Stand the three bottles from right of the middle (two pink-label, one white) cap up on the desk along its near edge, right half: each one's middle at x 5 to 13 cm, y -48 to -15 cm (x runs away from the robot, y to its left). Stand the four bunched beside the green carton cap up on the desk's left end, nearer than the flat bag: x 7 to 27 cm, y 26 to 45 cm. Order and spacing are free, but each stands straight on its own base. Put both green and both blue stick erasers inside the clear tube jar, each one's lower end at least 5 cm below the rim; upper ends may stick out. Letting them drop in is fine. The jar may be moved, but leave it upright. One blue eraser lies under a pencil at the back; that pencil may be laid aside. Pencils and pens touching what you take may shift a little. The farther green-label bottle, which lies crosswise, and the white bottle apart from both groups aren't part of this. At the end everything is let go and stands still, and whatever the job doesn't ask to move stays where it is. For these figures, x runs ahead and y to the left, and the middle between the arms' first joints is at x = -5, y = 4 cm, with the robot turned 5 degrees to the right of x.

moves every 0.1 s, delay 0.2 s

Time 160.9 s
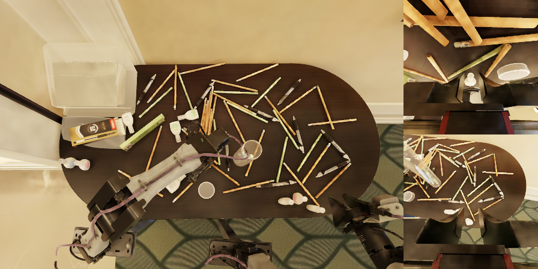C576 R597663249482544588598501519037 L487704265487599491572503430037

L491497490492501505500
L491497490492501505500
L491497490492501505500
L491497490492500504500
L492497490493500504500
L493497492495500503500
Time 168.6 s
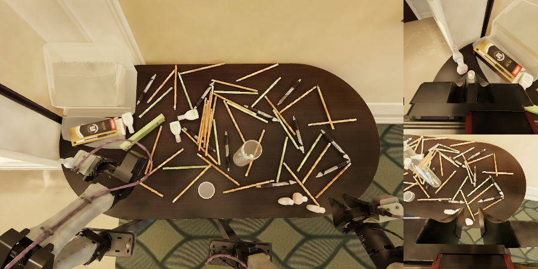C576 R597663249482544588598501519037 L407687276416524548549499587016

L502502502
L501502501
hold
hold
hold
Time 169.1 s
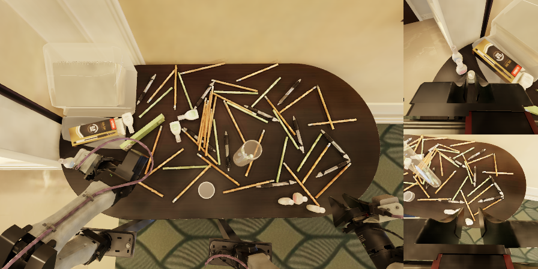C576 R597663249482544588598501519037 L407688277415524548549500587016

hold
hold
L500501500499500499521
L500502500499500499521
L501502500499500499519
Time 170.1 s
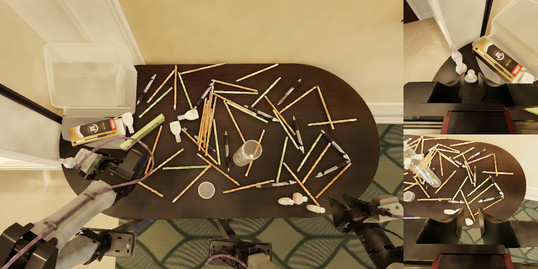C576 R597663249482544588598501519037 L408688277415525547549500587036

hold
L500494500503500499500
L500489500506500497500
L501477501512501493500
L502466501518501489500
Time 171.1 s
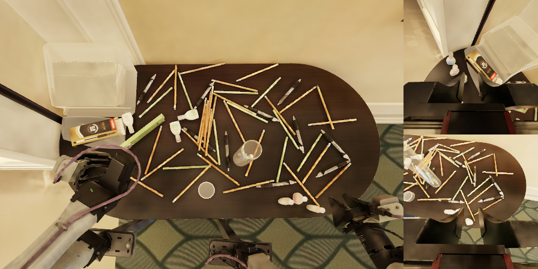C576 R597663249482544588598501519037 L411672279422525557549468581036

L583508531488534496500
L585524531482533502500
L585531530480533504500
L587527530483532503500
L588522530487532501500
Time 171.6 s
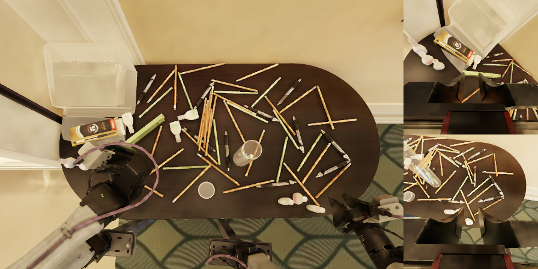C576 R597663249482544588598501519037 L437673287449539577574474562036

L585515529490531499500
L581509527493530497500
L569507524495525497500
L561509521497522498500
L542516515497514501500
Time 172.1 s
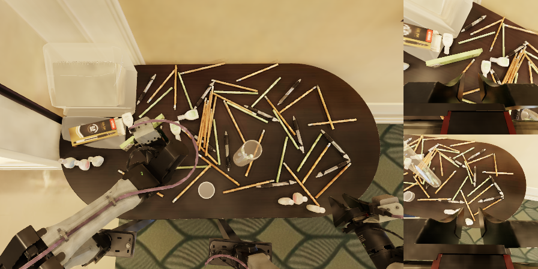C576 R597663249482544588598501519037 L466684296475555580592488537036

L526522510498507503500
L516518507499504503500
L512513506500503502500
L511503506502503500500
L511497506503503499500
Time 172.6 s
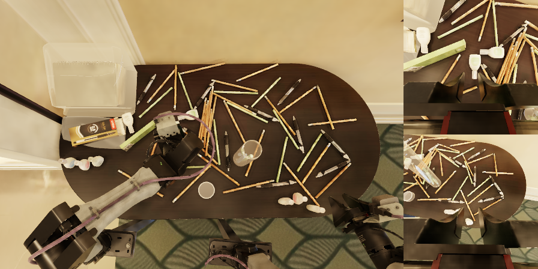C576 R597663249482544588598501519037 L476693299481561577596495528036

L510496506503503498500
L510496506503503498500
L510496506503503498500
L510496506503503498500
L510496505503502498500
L509497504503502498500
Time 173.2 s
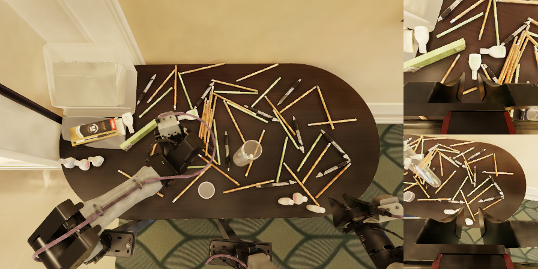C576 R597663249482544588598501519037 L476694300480561577596496527036

L505498502
L502500501
hold
L498502499
L498502499
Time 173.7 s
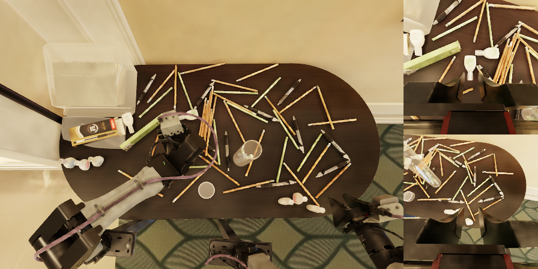C576 R597663249482544588598501519037 L479692301483558579597493525036

L498502498
L498502498
L498503498
L498502498
L498502498
L498502498
L498502499
L498502498
L498502499
L498502499
L498502499
L498502499
L498502499499500501492
L498502499499500501492
L498502499499500501495
L498502499
L498502499
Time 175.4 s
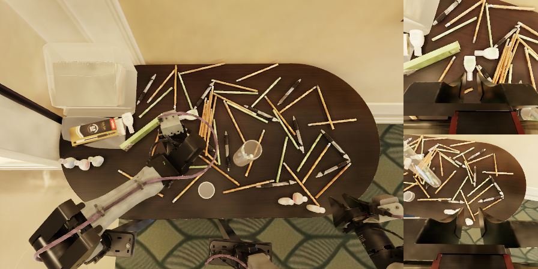C576 R597663249482544588598501519037 L479692301484558580597493525029

L498501499
L499508498498500501500
L500514498497499502500
L500518498497500503500
L501516499497500503500
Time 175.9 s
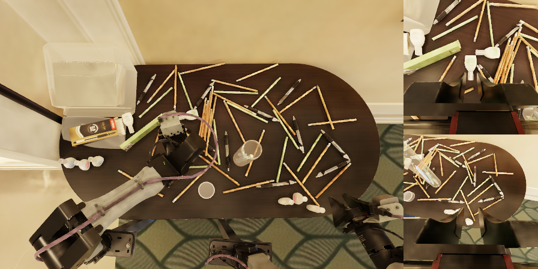C576 R597663249482544588598501519037 L479693301483559579597495525028

L502510501
L503506502499500500500
L504504502
L505503503500500499500
L505501503
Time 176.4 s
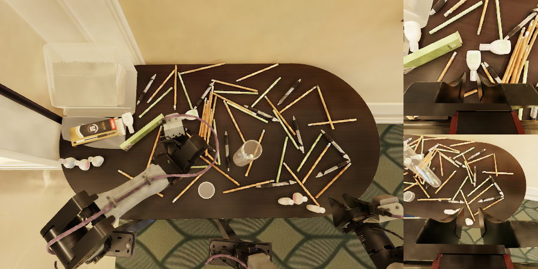C576 R597663249482544588598501519037 L477701300480562576597501525028

L505499503
L505500503
L505499503
L505499503
L505499503
L505499503
L505499503
L505499503
L505499503
L504499502
L503500502
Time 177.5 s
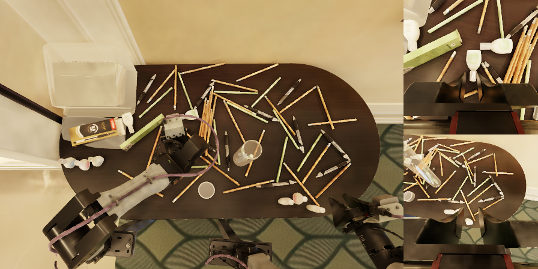C576 R597663249482544588598501519037 L477701300479562576597502525028

L502499501
L502499501
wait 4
L501499500500500500471
L501498500500500500471
L499498500500499501484
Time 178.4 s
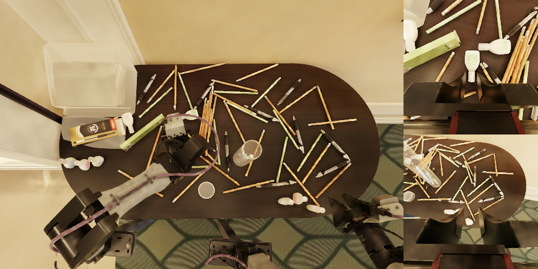C576 R597663249482544588598501519037 L478702300480562576597501525022

L499498499500499501484
L498495497499500501484
L496493495499501502490
L492485490497504503490
L488476485496507505490
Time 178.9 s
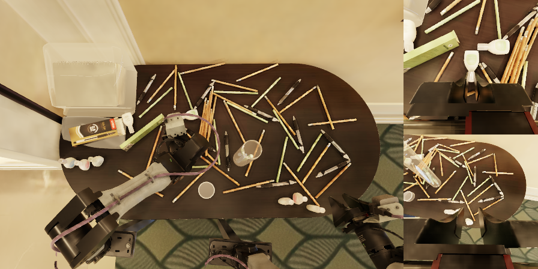C576 R597663249482544588598501519037 L479702301480562576597500525016

L473468473489514513490
L458462464483520520490
L441461455478524526490
L430466449475527530490
L420473444472527532490
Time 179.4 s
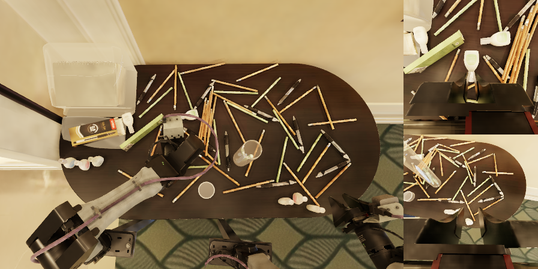C576 R597663249482544588598501519037 L474693294484568571599511512016

L417478440469528532490
L417482438467527530490
L418485436465527528490
L421489437461525525490
L425492438458523522490
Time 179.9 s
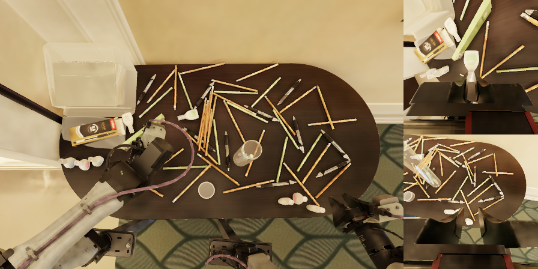C576 R597663249482544588598501519037 L449682278479582553590538477016

L435496443454521519490
L444496447452520516490
L457497457450518512490
L465499466448515509490
L474505475453511506490
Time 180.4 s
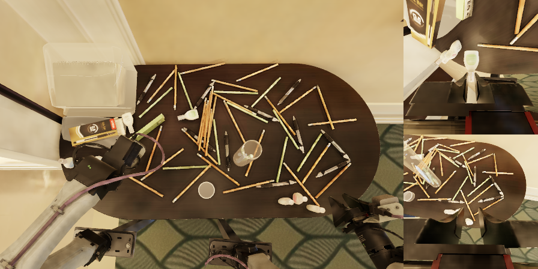C576 R597663249482544588598501519037 L425680261466593516573536442016

L478508479459507505490
L485507485472505504490
L490505492483503504490
L493498492490502503490
L494493492493502502490
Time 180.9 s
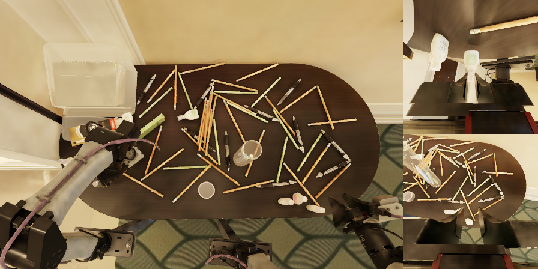C576 R597663249482544588598501519037 L418687257458588476566511426016

L493491492494502501490
L493491492494502501490
L493491492494502501490
L493491491494502501490
L494491491494501502490
L495492492495501502490
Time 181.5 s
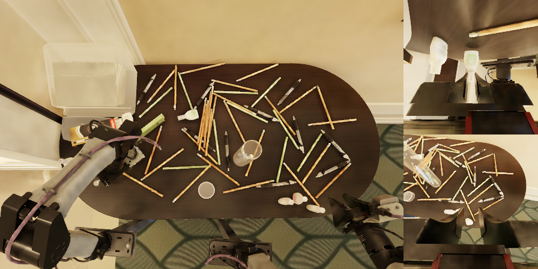C576 R597663249482544588598501519037 L417688258458587473566509425016

L496494494497501501490
L497496497
L498498499
hold
hold
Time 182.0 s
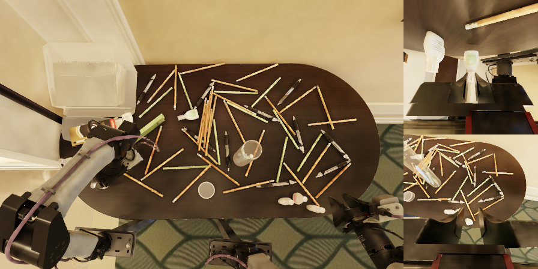C576 R597663249482544588598501519037 L416686256457585469565506424016

hold
L500502500499500501490
L500506500497499502490
L500509500495500503490
L500512500493500503490
L500512500493500503490
L500511501494500503490
L500509501495500503490
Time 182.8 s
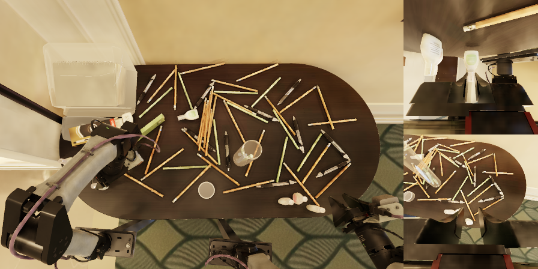C576 R597663249482544588598501519037 L416688255455583466565503424016

L500508502496500502490
L500507501497500502490
L500505501
L500505501
L500505501
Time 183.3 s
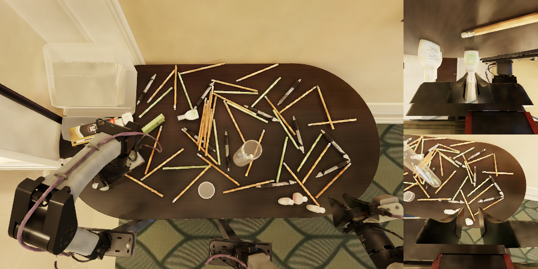C576 R597663249482544588598501519037 L416690255454580462565501424016

L500505501
L500504501
L500502501
hold
hold
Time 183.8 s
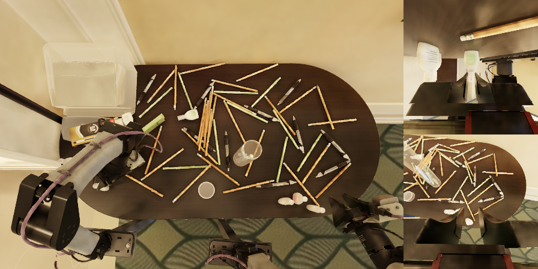C576 R597663249482544588598501519037 L416691255453579460565500424016

hold
hold
L501501501501499500521
L501501501501499500521
L501501501501499500518
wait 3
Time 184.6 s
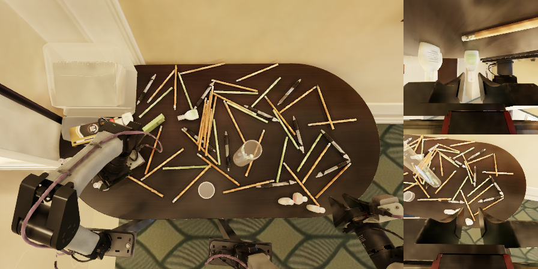C576 R597663249482544588598501519037 L416691255453579461564500424035

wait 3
L502497500503499498500
L504494500506498496500
L506484501515495491500
L508474503524491486500
L507462503534484480500
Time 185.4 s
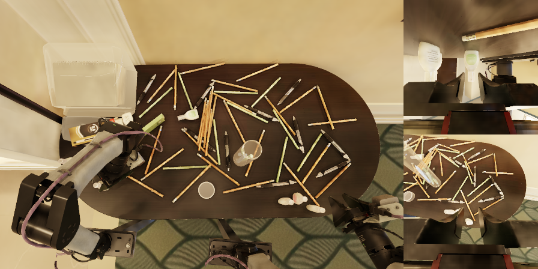C576 R597663249482544588598501519037 L416690255453580462565502424035

L504458501538479476500
L499457499538475475500
L496458499538473475500
L490464500535471477500
L487467504533469478500
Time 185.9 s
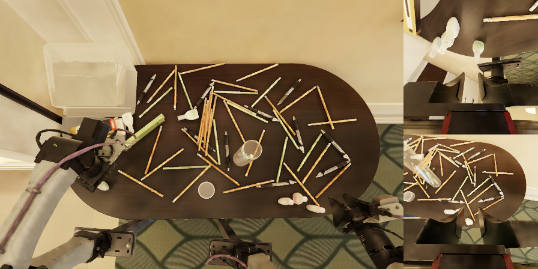C576 R597663249482544588598501519037 L414673257477597495582517446035

L484476507528468480500
L483483510524469481500
L487493507516477485500
L491499506511484490500
L499499509509494494500
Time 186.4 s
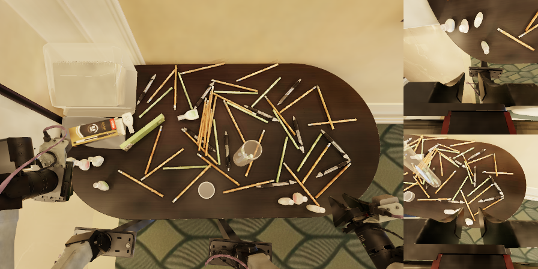C576 R597663249482544588598501519037 L403664252493598517600508495035

L503498511509498496500
L504498512508500497500
L504498511508500497500
L504498511508501497500
L503498511508501497500
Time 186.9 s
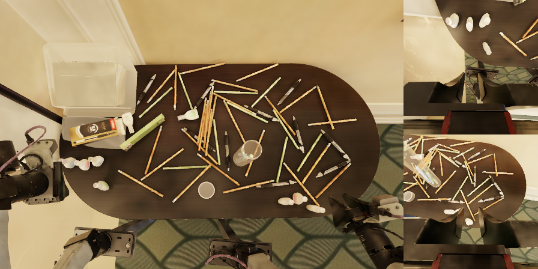C576 R597663249482544588598501519037 L401664251495598518600504505035

L502498510507501498500
L501498508506501499500
L501499505504501500500
hold
hold
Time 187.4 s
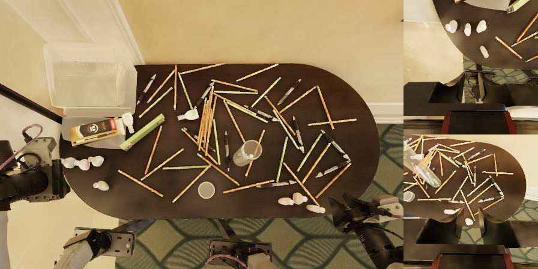C576 R597663249482544588598501519037 L402664253498597523600500505035

L500502498
L500502498
L500501498
hold
hold
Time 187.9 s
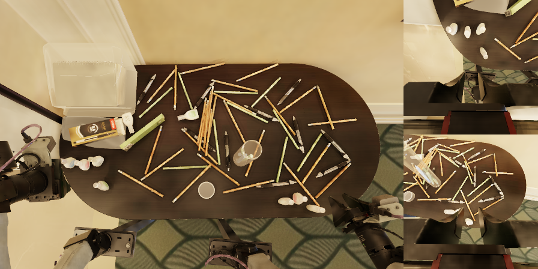C576 R597663249482544588598501519037 L402664254498597525600500505035

R500495501501500497474
R499490502501500495474
R493483509502496492484
R487477517502492490500
R477481531502486491500
R471485540502482494500
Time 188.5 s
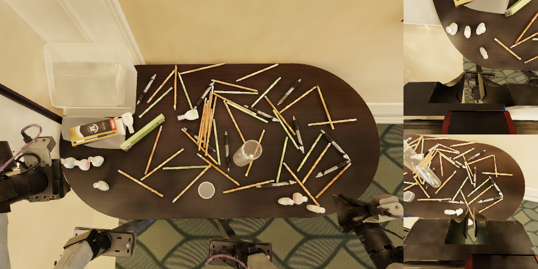C576 R596662250482544588598499521012 L402664254498597525600500505035

R464496550501477497500
R461503555500475500500
R460515558496474504500
R462526557492475506500
R463532555486479506500
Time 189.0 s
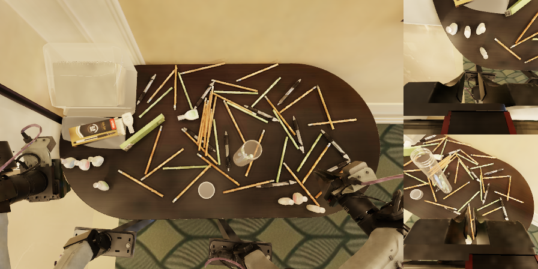C576 R580659268457544579586495550012 L402664254498597525600500505035

R463534552480482505500
R463534550468490500500
R464535549458497496500
R462535547454506490500
R461535546454513485500
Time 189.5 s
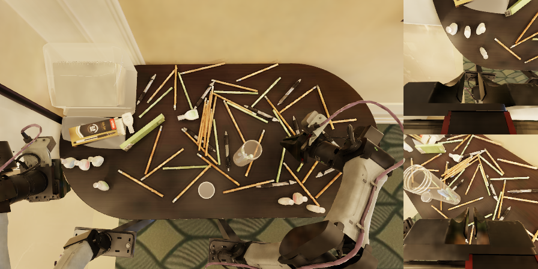C576 R561670292432553550566515573012 L402664254498597525600500505035

R457537538456521482500
R454536535459526479500
R450535522463532476500
R447533513467535474500
R450528499472539472500
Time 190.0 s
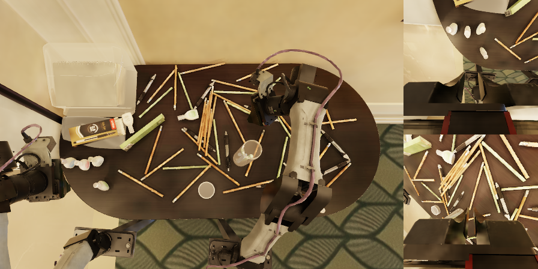C576 R538680312446581522575534556012 L402664254498597525600500505035

R455524494477542470500
R464521492484543470500
R470520494490544470500
R478520496494535474500
R483521499497526479500
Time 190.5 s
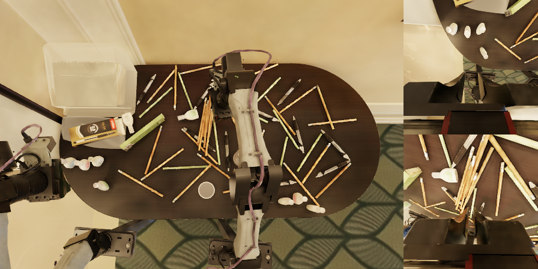C576 R512687312478597510597520516012 L402664254498597525600500505035

R493521501498515486500
R501521501497507491500
R507516502498504493500
R508513503499502494500
R508510503499502494500
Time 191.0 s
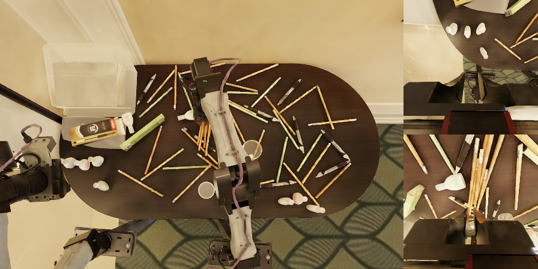C576 R502692310494600507600506495012 L402664254498597525600500505035

R509509503499502494500
R508509504500502494500
R509509503499502494500
R508508502499502495500
R506505501499501496500
R504502500
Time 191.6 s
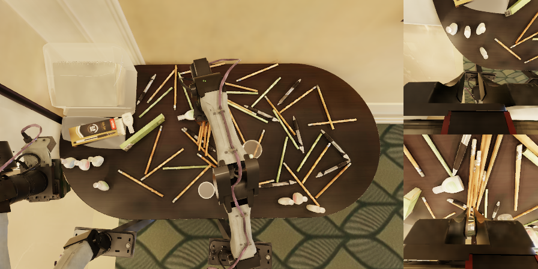C576 R503694311497600507600503494012 L402664254498597525600500505035

R502499500
hold
hold
hold
hold
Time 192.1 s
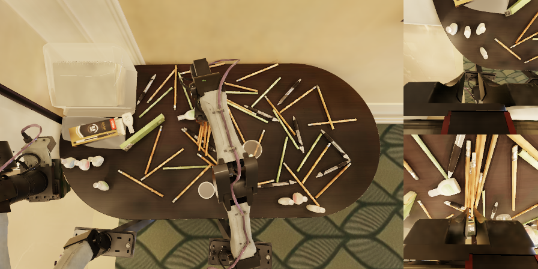C576 R504695311500600506600500493012 L402664254498597525600500505035

R500502495499500500500
R501505490497500500500
R501508484495499499500
R501510481493499499500
R500507484495499499500
R499504487496499500500
R499503489497499500500
R498501492
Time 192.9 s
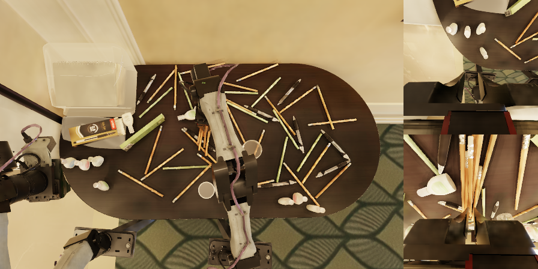C576 R505699307502600499600498493012 L402664254498597525600500505035

R497500493
R497499494
R497499495
R497499495
R497499495
R497498496
